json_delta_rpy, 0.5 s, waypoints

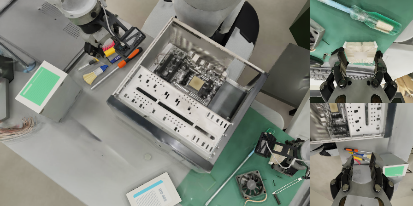R 339 -93 237, 6 34 -94, 99 -17 0, 50. L 297 494 20, 0 0 -100, -100 -8 0, 82. Camera 539 153 862, -22 -13 -97, -50 86 0

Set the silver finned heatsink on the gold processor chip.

{"right": {"position": {"x": -0.1, "y": 0.0, "z": -0.1}, "rotation": {"roll": -0.1, "pitch": 0.0, "yaw": 0.0}}, "left": {"position": {"x": -16.9, "y": -98.6, "z": 168.2}, "rotation": {"roll": 2.2, "pitch": 3.0, "yaw": -0.5}, "grip": 0.34}}
